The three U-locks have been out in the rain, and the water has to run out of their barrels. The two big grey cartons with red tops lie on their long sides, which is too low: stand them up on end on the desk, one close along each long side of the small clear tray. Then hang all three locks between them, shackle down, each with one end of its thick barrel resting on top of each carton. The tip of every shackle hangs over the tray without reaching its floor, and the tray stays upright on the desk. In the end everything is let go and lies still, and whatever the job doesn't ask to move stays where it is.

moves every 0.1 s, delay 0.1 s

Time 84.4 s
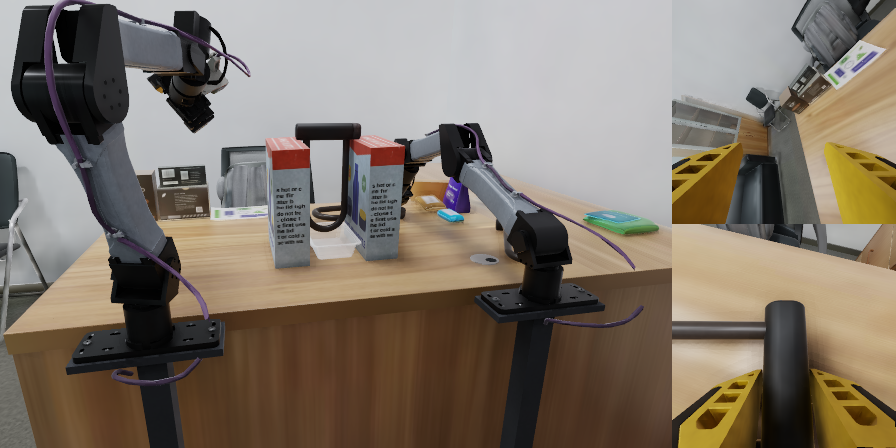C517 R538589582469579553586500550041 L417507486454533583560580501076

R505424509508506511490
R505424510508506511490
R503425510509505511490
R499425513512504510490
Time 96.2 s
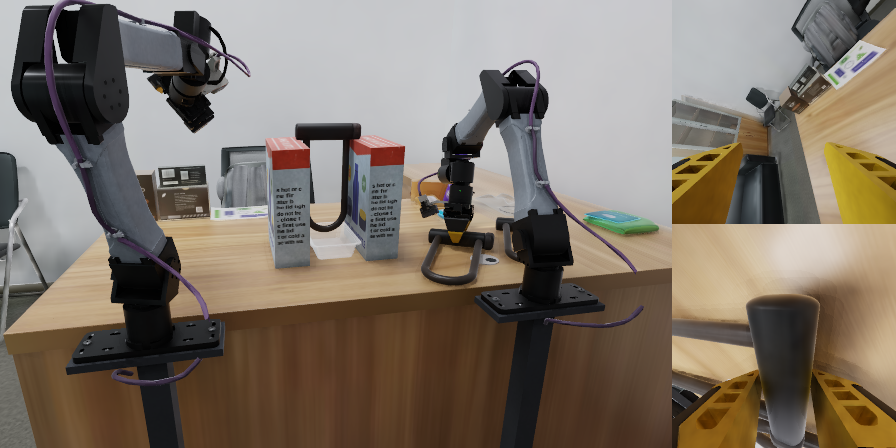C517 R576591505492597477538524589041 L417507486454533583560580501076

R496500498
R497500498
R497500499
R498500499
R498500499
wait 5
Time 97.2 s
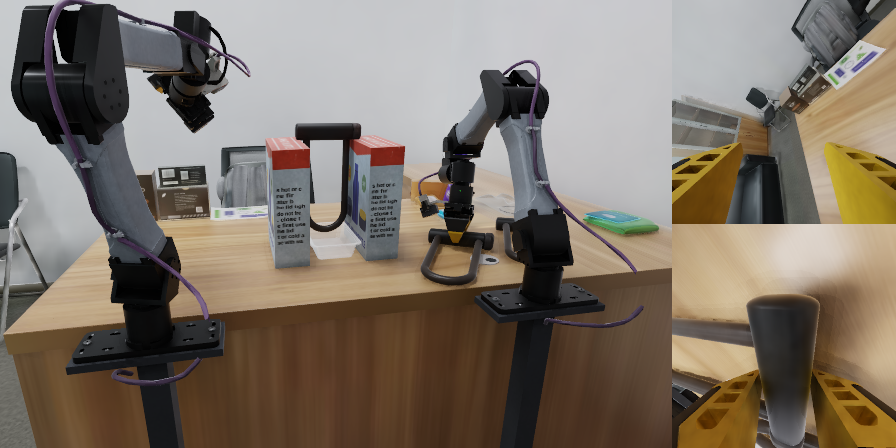C517 R576591505491597477537525589041 L417507486454533583560580501076

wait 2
R499483499500500500490
R499466499
R498445497505498501490
R496426497511497502490
R495410493518495502490
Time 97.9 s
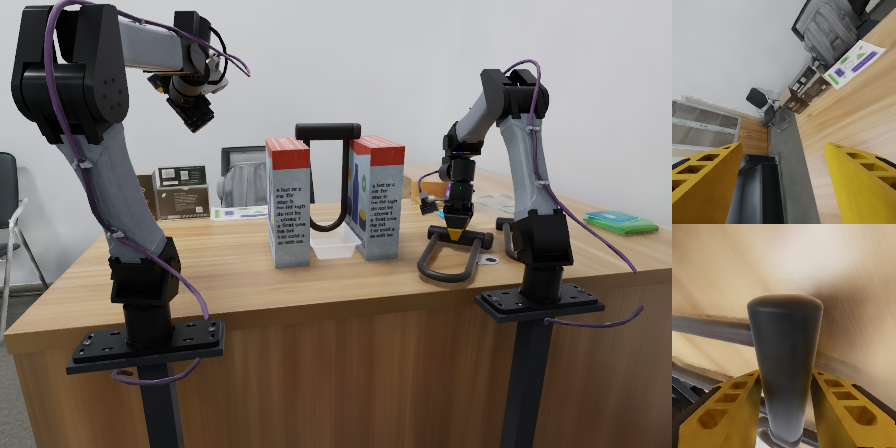C517 R575586503488596476537527589041 L417507486454533583560580501076

R497422495517495501490
R496423490517495501490
R494428485517495501490
R492422483520494501490
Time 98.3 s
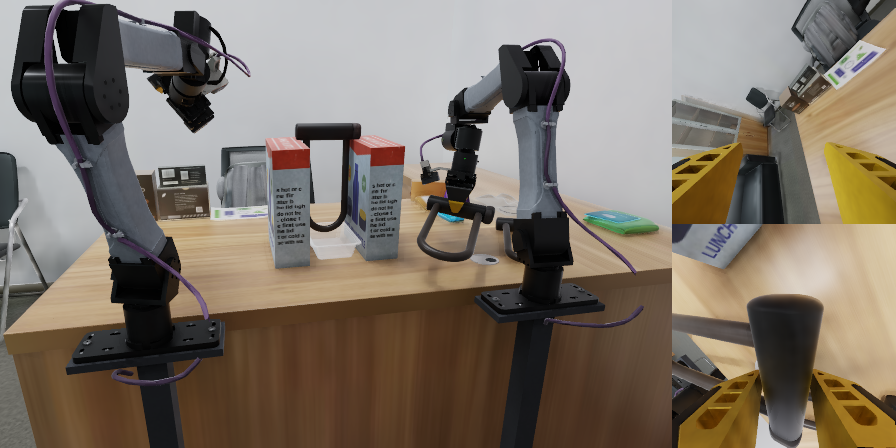C517 R572566499485598487532517593041 L417507486454533583560580501076

R489414479525493502490
R493432486521495501490
R492434485521496502490
R491434485524495502490
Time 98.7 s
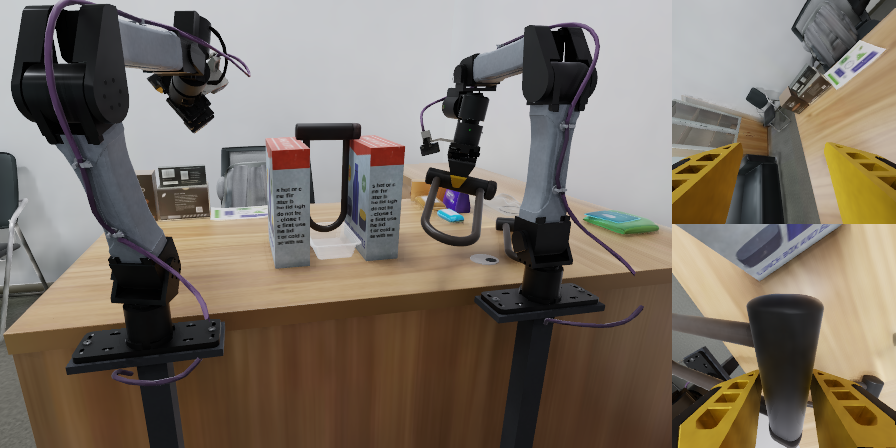C517 R568550490483599497525507596041 L417507486454533583560580501076

R487426482530493504490
R482419478535492505490
R480419476537492506490
R475432485534494506490
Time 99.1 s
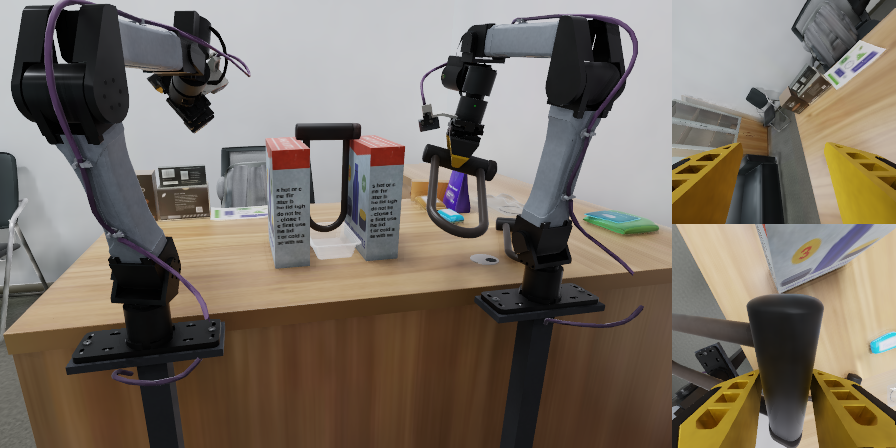C517 R561533475477597511510491599041 L417507486454533583560580501076

R472444498532496506490
R470450511532499507490
R463451521534500509490
R457448526536501513490
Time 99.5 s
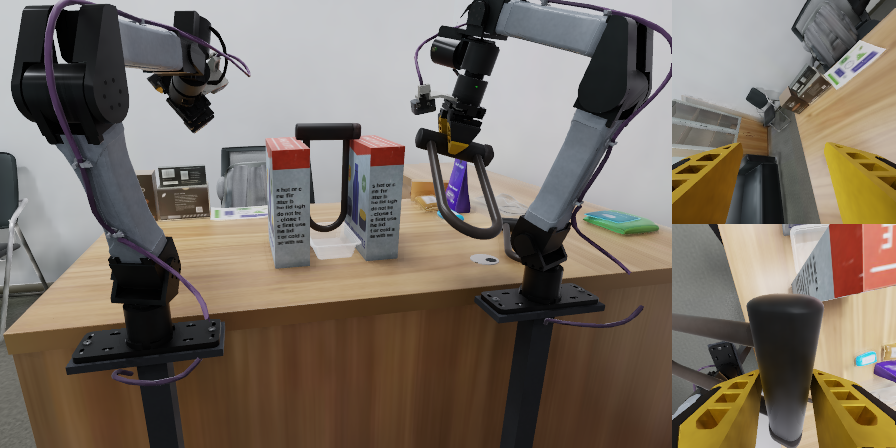C517 R554527463478597513493485599041 L417507486454533583560580501076

R451444529538501516490
R459446535535505518490
R468449541531508520490
R474451544528511520490
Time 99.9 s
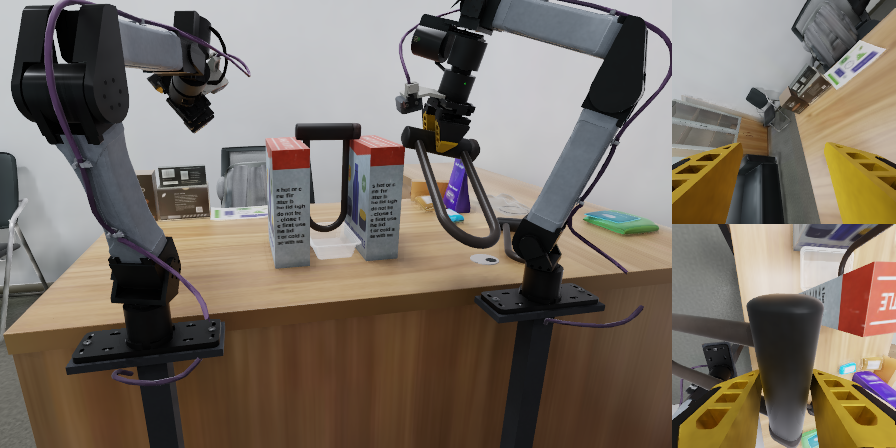C517 R547525458478596519483477596041 L417507486454533583560580501076

R461449540531507520490
R461449540530506520490
R462450540529506521490
R467451543527509523490
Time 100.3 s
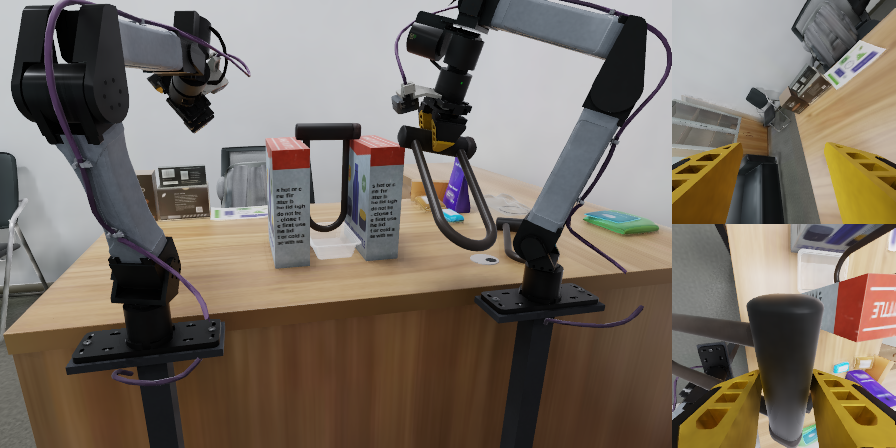C517 R546525458479595523481473594041 L417507486454533583560580501076

R456448539529506524490
R457449538529506523490
R459449538528506523490
R464449541526509524490
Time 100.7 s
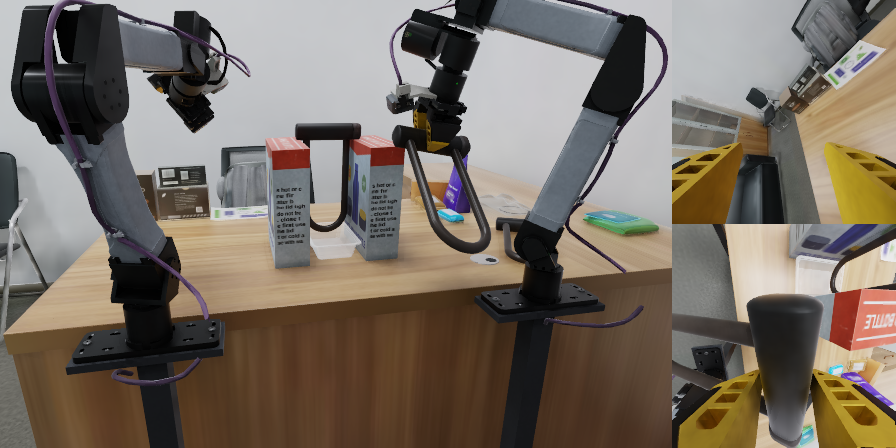C517 R543525458478594525478470593041 L417507486454533583560580501076

R468449542525509524490
R454446537528506524490
R454446537528506524490
R456448536526506524490
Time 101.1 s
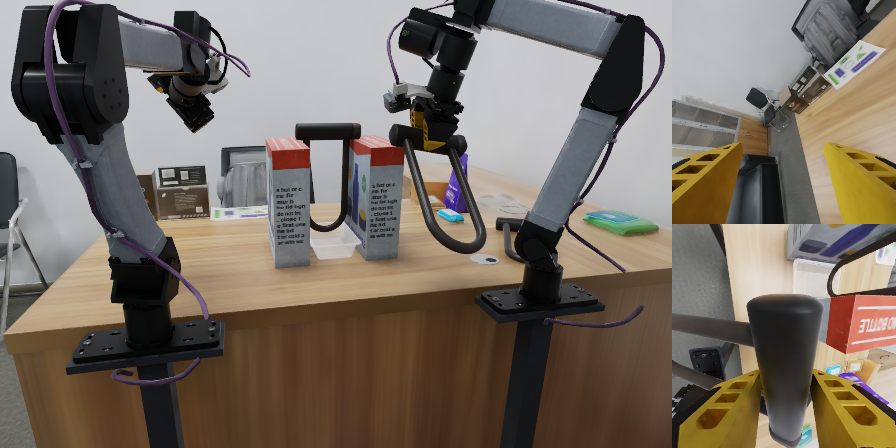C517 R539523458476593529476466591041 L417507486454533583560580501076

R462452537524507524490
R454451533527505523490
R455451532526505523490
R456451532525505524490
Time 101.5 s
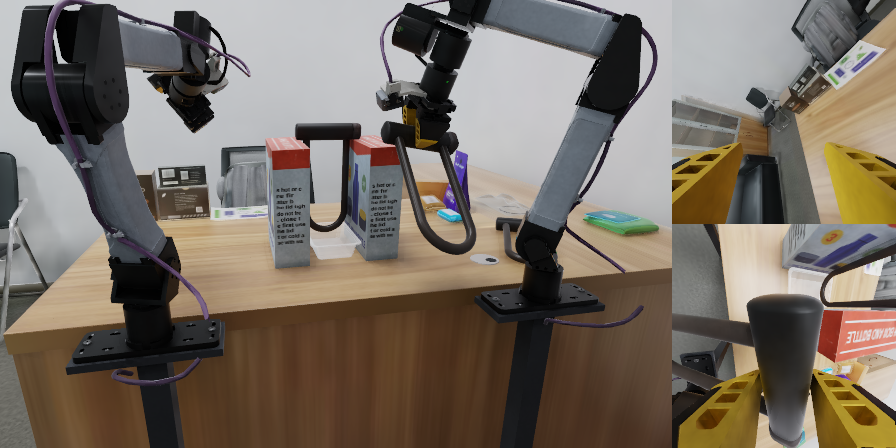C517 R537523458475592531475463589041 L417507486454533583560580501076

R448448532526505526490
R452447533526506526490
R455448532524506526490
R461448535522508527490
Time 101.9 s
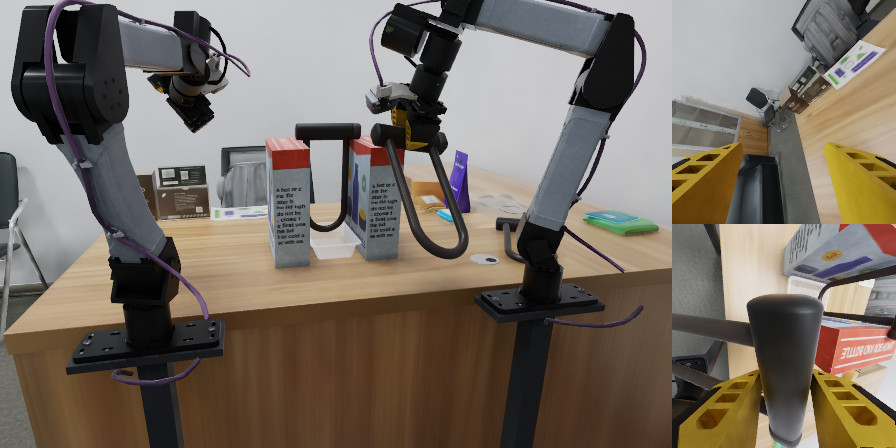C517 R531523457474590533470459586041 L417507486454533583560580501076

R452445532526506527490
R454445531525506526490
R455445531524506527490
R461445533522508528490
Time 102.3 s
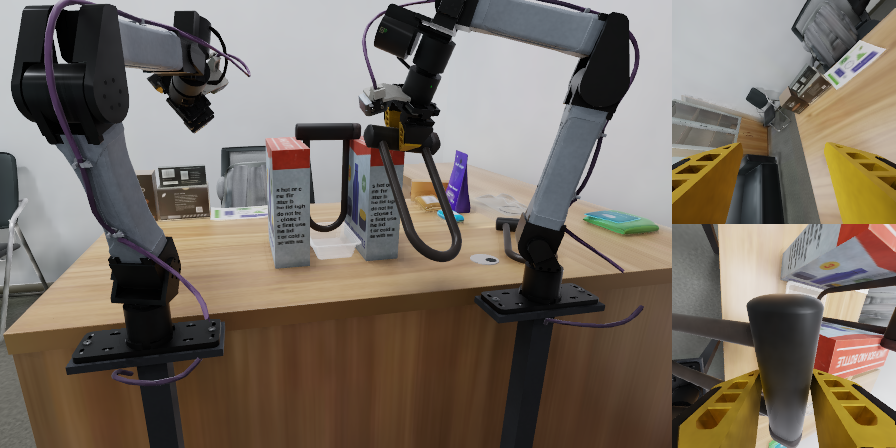C517 R528524456473590535468457584041 L417507486454533583560580501076

R466444534522509528490
R466444533522508527490
R451443531526506527490
R451445530525505527490
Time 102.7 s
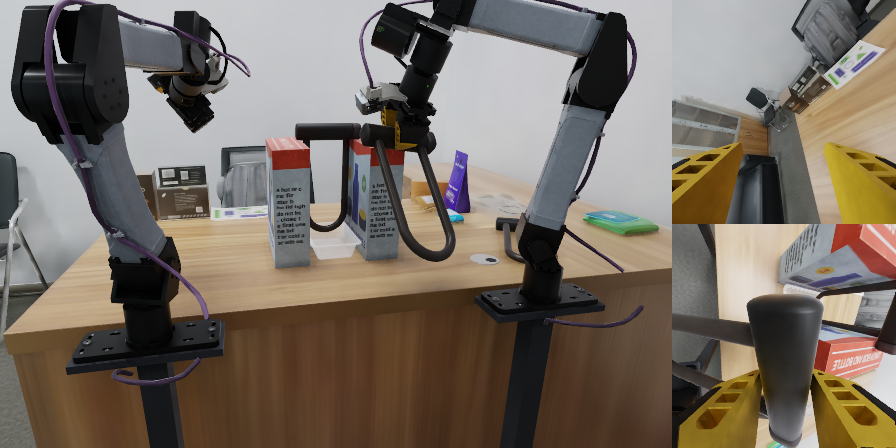C517 R526522457471588538469453583041 L417507486454533583560580501076

R454450528523505526490
R450451528523504526490
R447451527526503525490
R450452527525504524490
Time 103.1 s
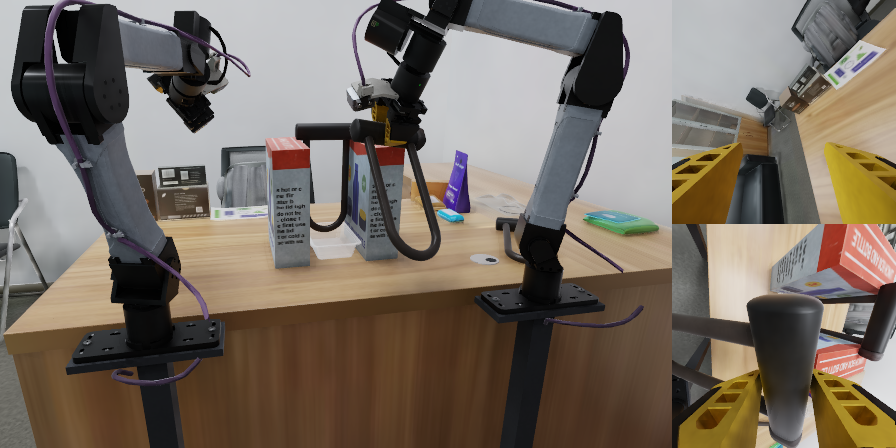C517 R521521457468585541467449580041 L417507486454533583560580501076

R448450527524504525490
R457448529522506526490
R457447532524505525490
R461445531523506526490
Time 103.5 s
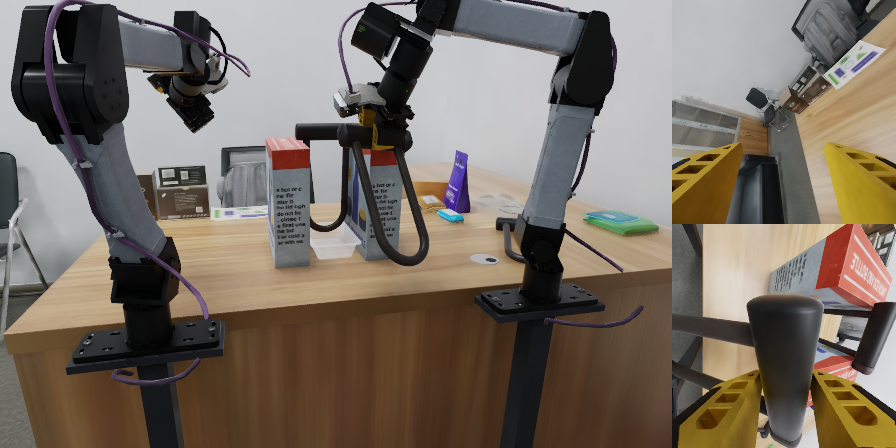C517 R515523457466583544464446576041 L417507486454533583560580501076

R459446532524505526490
R458446532524505526490
R458447532525505525490
R460448531524506525490
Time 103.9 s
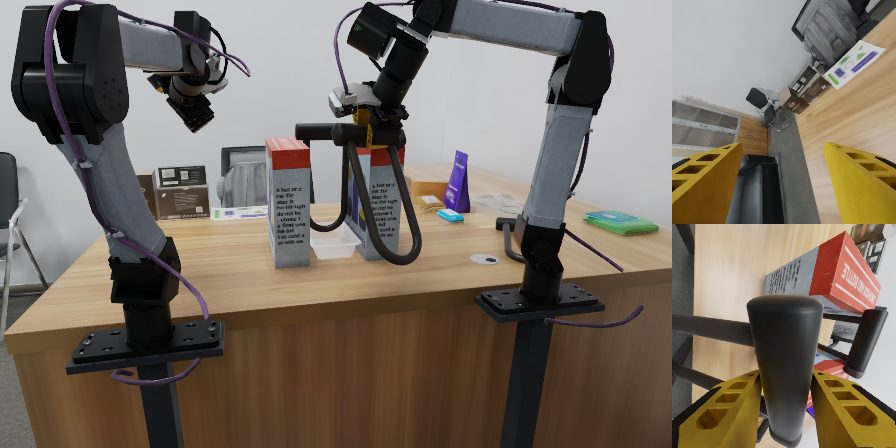C517 R513522458464581546462442573041 L417507486454533583560580501076

R462449532524506525490
R464449533523506525490
R466450535524507524490
R467453535523507523490
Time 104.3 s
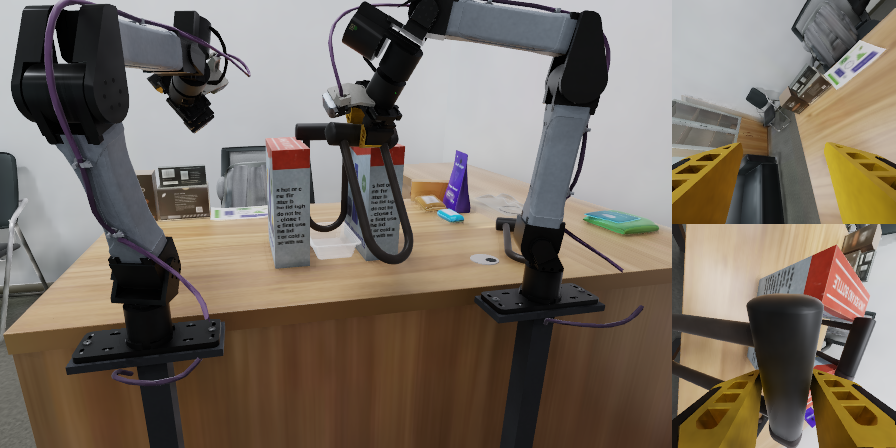C517 R509521459461578548461438568041 L417507486454533583560580501076

R470454535522508523490
R472454533520509523490
R473452531520509524490
R473451531519510524490
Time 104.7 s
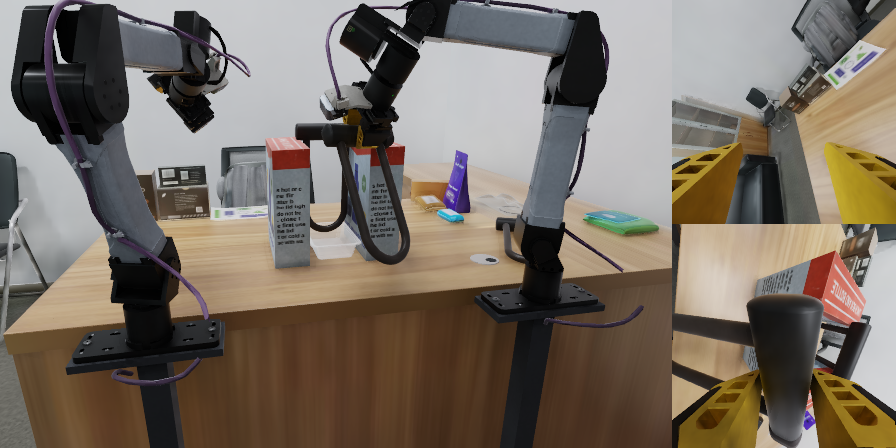C517 R508522460461578549459438566041 L417507486454533583560580501076

R474451531519510524490
R474451531519510524490
R474452530519510524490
R475454528517509523490
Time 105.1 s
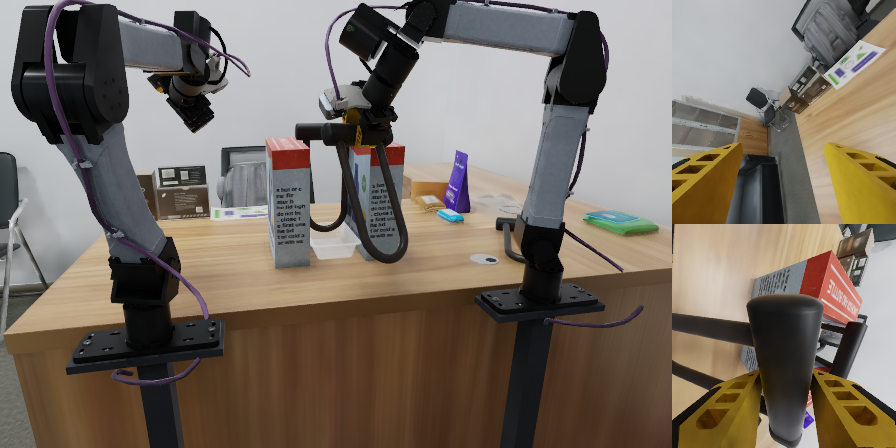C517 R508521461460576551460435565041 L417507486454533583560580501076

R477457525515509522490
R479461521513507521490
R480464517511506520490
R481467513509505518490
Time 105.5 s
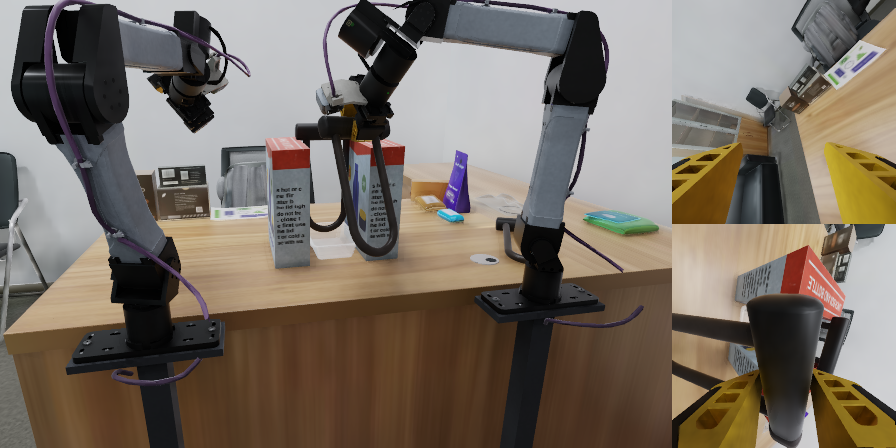C517 R506517465459569559466428560041 L417507486454533583560580501076

R482471510507503517490
R484475507505502515490
R485478505503501514490
R487481503502500512490
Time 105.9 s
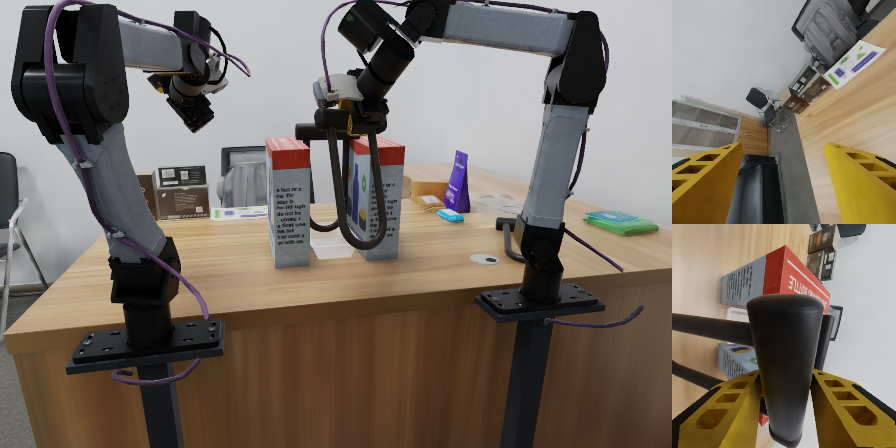C517 R504514467456564563471424558041 L417507486454533583560580501076

R489484502502500510490
R492487501501500508490
R494489501501500506490
R496492500501500505490
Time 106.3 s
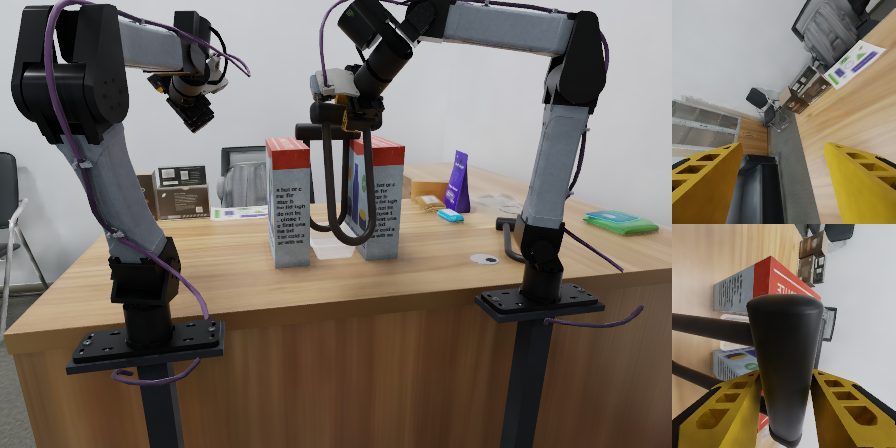C517 R502512468454561564475422557041 L417507486454533583560580501076

R498493500500500503490
R499495499
R500496499
R500497499
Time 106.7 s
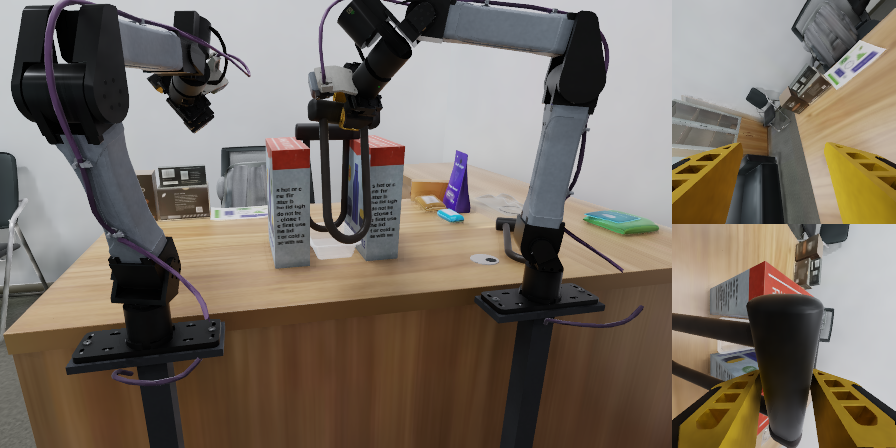C517 R501511468452560564477421557041 L417507486454533583560580501076

R500497499
R500497499
R500497499
R500497499
R500497499
R500497499
R500497499
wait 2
R501503499
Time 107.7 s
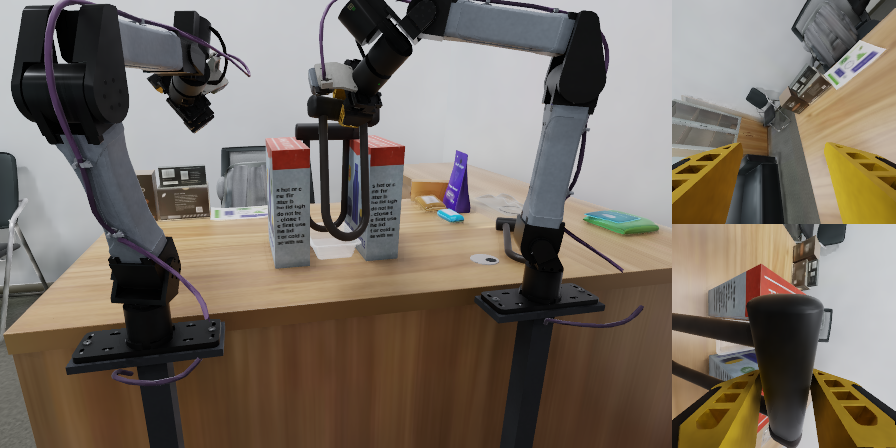C517 R501510468451559565478420556041 L417507486454533583560580501076

R501503499
R501503499
R500500511505503498490
R499497524510507496490
R495498535514509497490
R491499544517510498490
R486505547517511499490
